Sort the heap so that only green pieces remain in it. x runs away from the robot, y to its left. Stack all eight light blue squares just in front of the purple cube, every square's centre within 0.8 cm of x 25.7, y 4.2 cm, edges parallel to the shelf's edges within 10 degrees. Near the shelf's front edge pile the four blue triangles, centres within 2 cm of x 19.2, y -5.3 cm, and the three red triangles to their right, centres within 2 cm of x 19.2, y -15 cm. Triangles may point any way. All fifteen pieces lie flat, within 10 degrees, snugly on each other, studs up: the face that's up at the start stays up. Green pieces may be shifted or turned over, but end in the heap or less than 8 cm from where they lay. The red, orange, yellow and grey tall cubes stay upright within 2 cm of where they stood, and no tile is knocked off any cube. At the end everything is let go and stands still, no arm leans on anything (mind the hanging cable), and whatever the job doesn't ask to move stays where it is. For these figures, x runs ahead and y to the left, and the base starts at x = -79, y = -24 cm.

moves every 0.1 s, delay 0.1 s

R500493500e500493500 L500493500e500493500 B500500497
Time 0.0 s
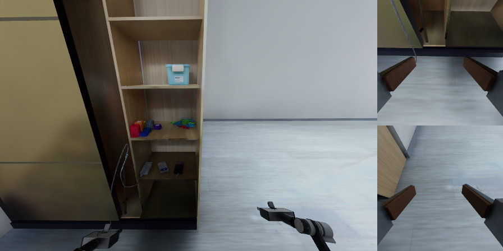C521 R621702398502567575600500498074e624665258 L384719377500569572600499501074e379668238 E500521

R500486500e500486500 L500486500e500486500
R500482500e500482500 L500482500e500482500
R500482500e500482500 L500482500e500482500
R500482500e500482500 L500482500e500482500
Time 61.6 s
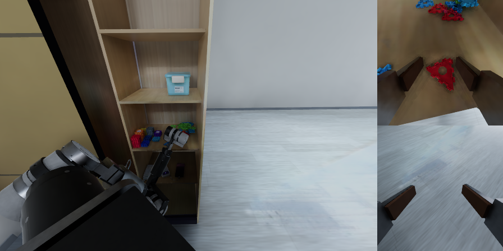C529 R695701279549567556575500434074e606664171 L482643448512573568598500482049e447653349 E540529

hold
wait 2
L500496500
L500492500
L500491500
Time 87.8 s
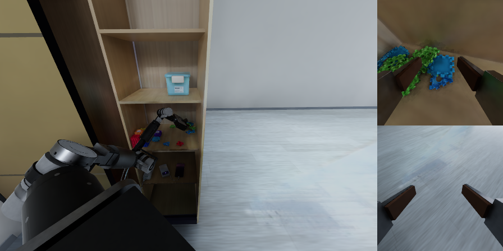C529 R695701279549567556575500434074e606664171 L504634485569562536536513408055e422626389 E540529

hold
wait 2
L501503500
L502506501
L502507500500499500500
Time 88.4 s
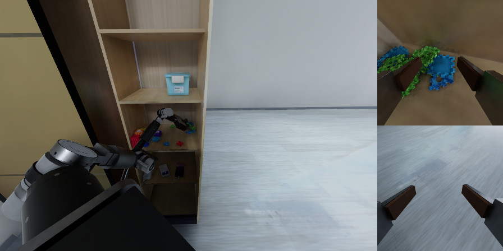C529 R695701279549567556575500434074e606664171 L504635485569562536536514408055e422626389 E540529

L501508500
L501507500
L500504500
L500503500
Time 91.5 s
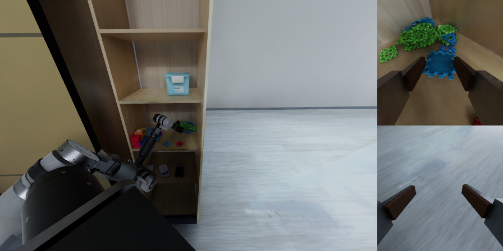C529 R695701279549567556575500434074e606664171 L484633474542566563579509439043e425642373 E540529

hold
hold
hold
L498500499503499497490
L496500498506497495490
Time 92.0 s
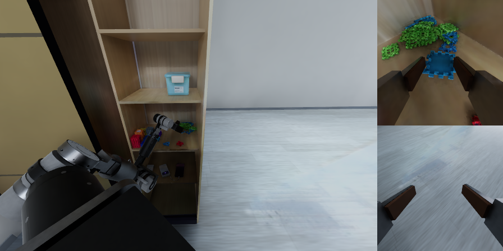C529 R695701279549567556575500434074e606664171 L484633474542565564579509439043e426644371 E540529

L487502492509491493490
L480502487513486490490
L473505481509480492490
L466506479505474494490
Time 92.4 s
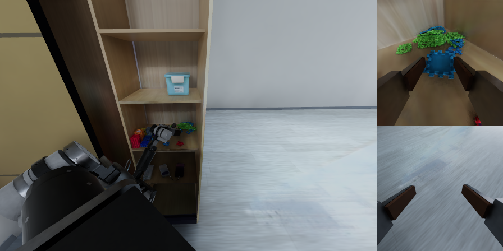C529 R695701280549567556575500434074e606664171 L476632470536549580589507456044e428654355 E540529

L466505480500473496490
L467506479494473498490
L470503482489475498490e549486495
L474502485485478497490
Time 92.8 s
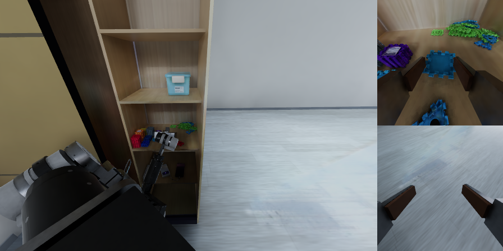C529 R695701279549567556575500434074e606664171 L460635461502551586600503496043e444657340 E540529

L470499491488484497490
L465499497492491497490
L460500500501496499490e479506505
L458499501509499502490e465519487
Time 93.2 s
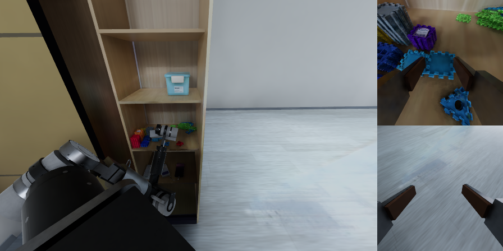C529 R695701279549567556575500434074e606664171 L446636458487564576599500517043e452652345 E540529

L470502499507500502490
L483502499504500501490
L492504500
L498507500
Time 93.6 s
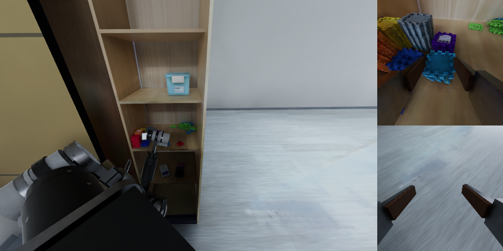C529 R695701280549567556575500434074e606664171 L435636458486556582599500517043e443657341 E540529

L499506500
L499504500
Le505499498
Le506498499
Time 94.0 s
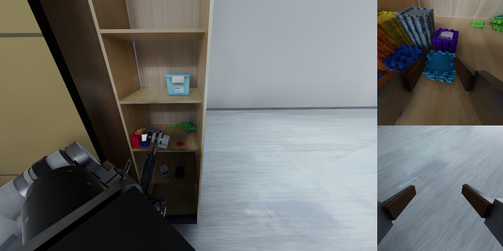C529 R695701279549567556575500434074e606664171 L435639458486556582599500517043e442658339 E540529

hold
hold
hold
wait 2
L500500500500500500514
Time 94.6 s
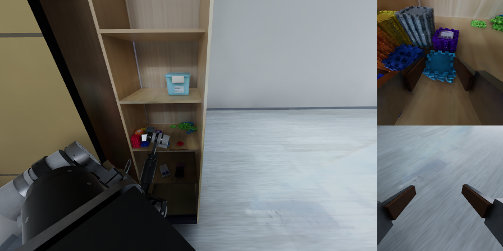C529 R695701279549567556575500434074e606664171 L435639458486556582599500517043e443658339 E540529

L500500500500500500505
hold
hold
hold
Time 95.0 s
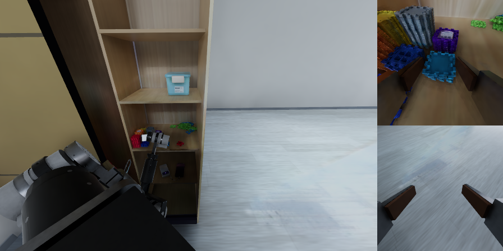C529 R695701279549567556575500434074e606664171 L435639458486556582599500517049e443658339 E540529

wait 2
L500495500
L500491500
L501490500
L502491500
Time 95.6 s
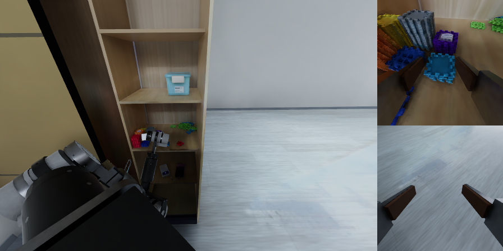C529 R695701279549567556575500434074e606664171 L435637458486556582599500517048e444657341 E540529

L521493500494500499500
L540495499489500498500
L550494504490503498500
L553496508490506498500
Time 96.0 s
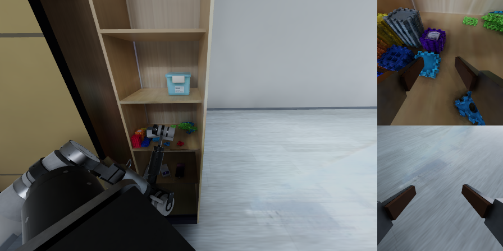C529 R695701279549567556575500434074e606664171 L446635458487565575599501516048e453651347 E540529

L549497519495514499500
L547498528499521500500
L544500529499522501500
L544499530499523501500
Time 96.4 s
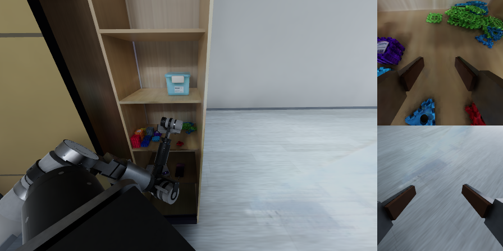C529 R695701279549567556575500434074e606664171 L468635467505570571600501492048e457643357 E540529

L544499530500523501500
L543499530500522501500
L545499530499522501500
L543498530500522501500
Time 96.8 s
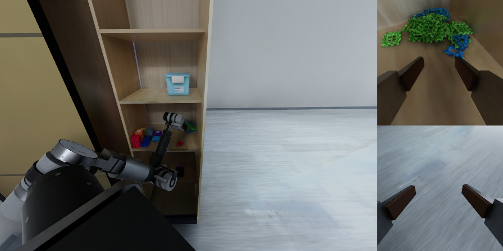C529 R695701279549567556575500434074e606664171 L491635481531572562588502453048e453635371 E540529

L538499526500520501504e488474532
L532499523500517501500
L521500516500511501500
L511500508500506501500
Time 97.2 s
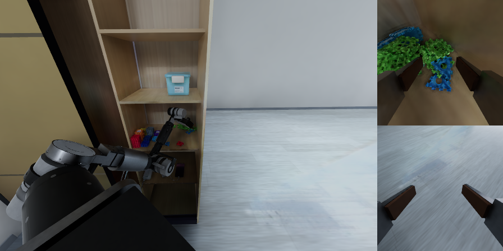C529 R695701279549567556575500434074e606664171 L505636490545572553574503433052e450626381 E540529

L505500503
hold
hold
hold
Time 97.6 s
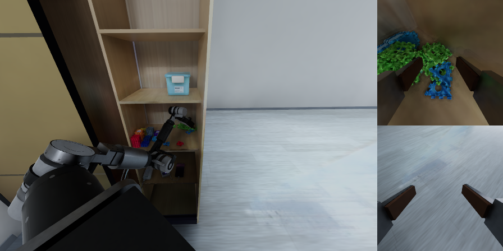C529 R695701279549567556575500434074e606664171 L507636492546572551572504430052e450624383 E540529

L500502500
L499505500501499501500
L499506500
L499506500501499501500
L499506500
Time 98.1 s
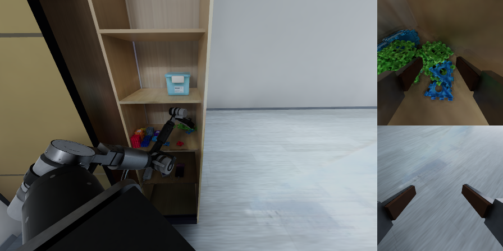C529 R695701279549567556575500434074e606664171 L506637492545572553572506431052e449625382 E540529

L500506499
L500505499
L500505500
L499504500
